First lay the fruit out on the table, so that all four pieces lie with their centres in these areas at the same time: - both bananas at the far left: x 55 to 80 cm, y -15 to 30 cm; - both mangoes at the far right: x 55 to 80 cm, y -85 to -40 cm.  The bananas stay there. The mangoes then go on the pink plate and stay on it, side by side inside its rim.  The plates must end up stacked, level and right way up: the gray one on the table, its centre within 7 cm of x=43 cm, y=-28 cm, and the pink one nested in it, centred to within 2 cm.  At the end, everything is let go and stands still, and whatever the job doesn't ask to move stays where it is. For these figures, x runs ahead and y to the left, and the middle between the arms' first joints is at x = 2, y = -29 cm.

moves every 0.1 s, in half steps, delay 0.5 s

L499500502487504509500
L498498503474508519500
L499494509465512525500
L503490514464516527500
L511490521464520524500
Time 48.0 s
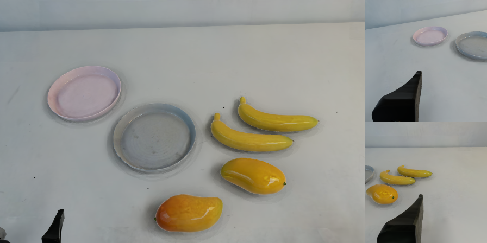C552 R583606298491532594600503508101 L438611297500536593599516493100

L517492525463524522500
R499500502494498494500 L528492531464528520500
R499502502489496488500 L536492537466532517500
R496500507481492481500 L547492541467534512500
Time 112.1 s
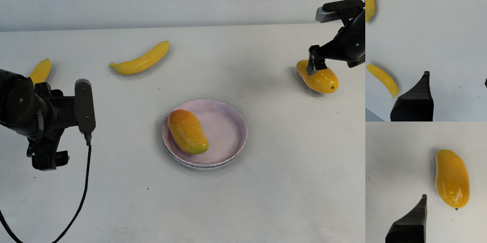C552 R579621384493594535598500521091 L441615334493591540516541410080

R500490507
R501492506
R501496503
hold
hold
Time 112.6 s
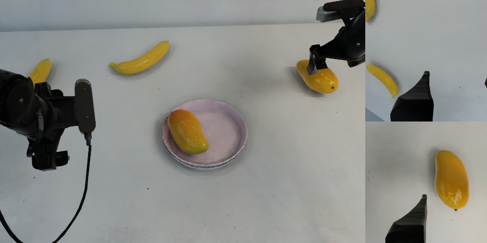C552 R580620384492593535598500522091 L441615334493591540516541410080

hold
R498528511
R496550521500502500500
R495562527
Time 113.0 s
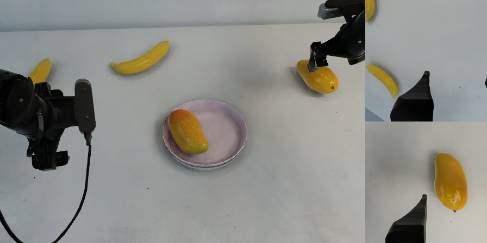C552 R580620385491593536598501521091 L441615334493591540516541410080

R494544520
R493532519
R490526520
R489526521
R489528517
R490522515
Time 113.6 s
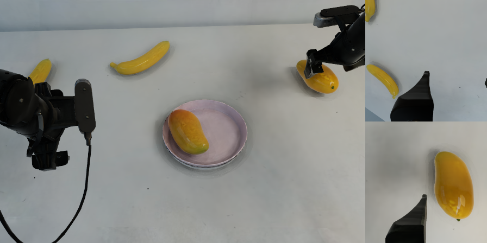C552 R580627387491594534598501521091 L441615334493591540516541410080

R492518514504502500500
R492514514
R490514513
R491514511
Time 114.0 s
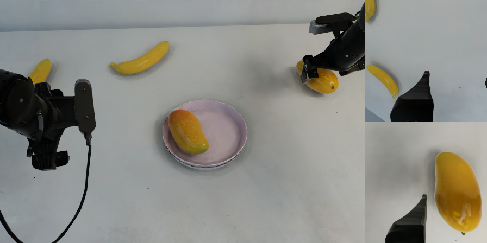C552 R580632389492593535598501521091 L441615334493591540516541410080

R492512509
R492506509502500501460
R493502507502500501460
R493500507503500499460
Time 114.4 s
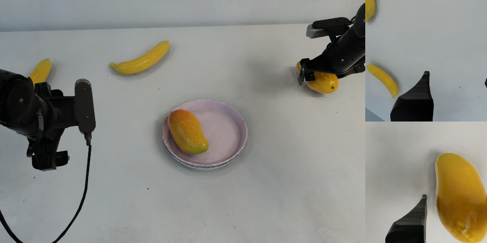C552 R579635390492593535598501520091 L441615334493591540516541410080

R493502503502502501460
R494502501502502501460
R494500501502500501460
R494500501502500501460
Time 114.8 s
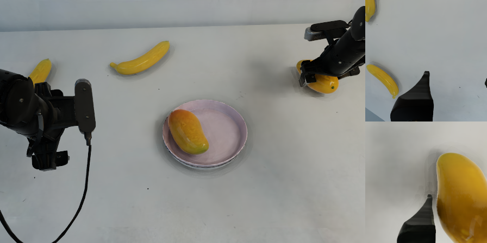C552 R579637391492593535598501520070 L441615334493591540516541410080

R496500500
R497502501
hold
hold
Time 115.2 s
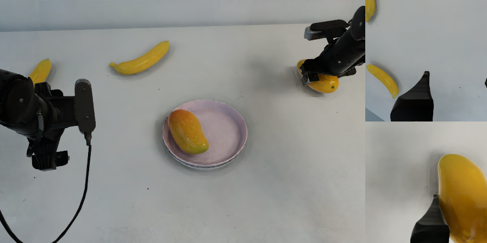C552 R579637392491593536598501520061 L441615334493591540516541410080

hold
R493482493
R484460488
R462456474
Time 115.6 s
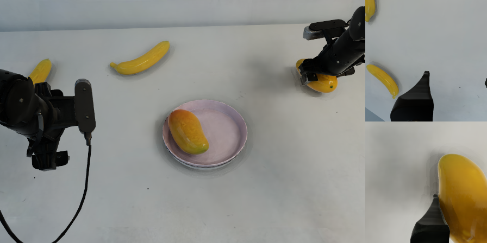C552 R578637392491593537598501520061 L441615334493591540516541410080

R445458463498498499490
R432472455497494498490
R428484453499492497490
R430488454500492496490
R432486458502492497490
R436484460502492497490
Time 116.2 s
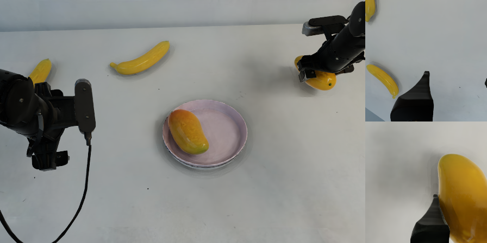C552 R575633390490592537598503519061 L441615334493591540516541410080

R436482460504492498490
R434484459504492498490
R434484461504492498490
R433486460504492498490
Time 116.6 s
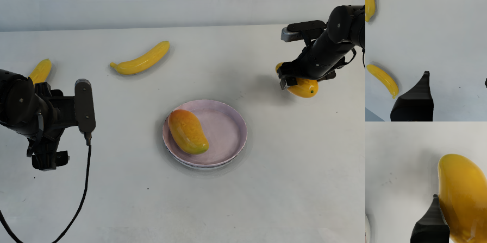C552 R561631381489593534597503523061 L441615334493591540516541410080

R433484460502492497490
R434484461502492497490
R434484461502492497490
R435486457502492497490
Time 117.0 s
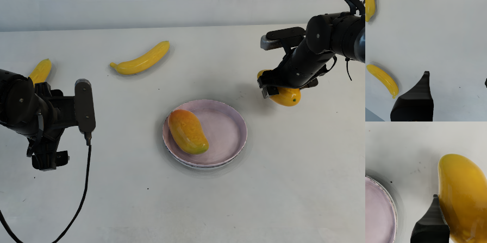C552 R549630374487593534596503527061 L441615334493591540516541410080

R437486458502492497490
R437488458502492497490
R442488461502492497490
R460490473502494497490
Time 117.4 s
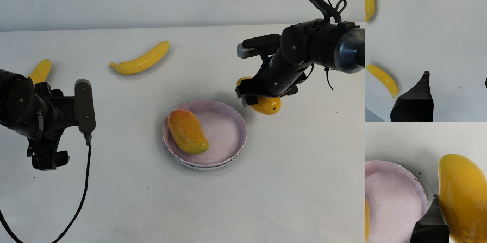C552 R537628367486593534595503531061 L441615334493591540516541410080

R472498478
R477506481
R485506486
R492512495
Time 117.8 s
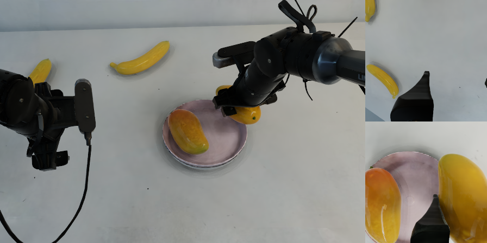C552 R525627360484593533594503535061 L441615334493591540516541410080

R496518500
R501522503
R502524501
R502524501
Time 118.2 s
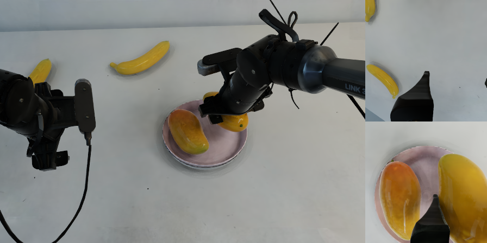C552 R519627355484593533593503536061 L441615334493591540516541410080

R503516502
R502514504
R501516503
R501514503
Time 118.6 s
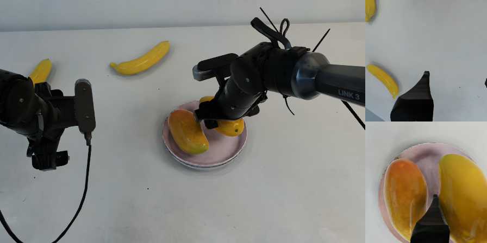C552 R517630354484593533593503536061 L441615334493591540516541410080

R503512502
R503510502501498498514
R503506502501498498513
R503506502502498497510
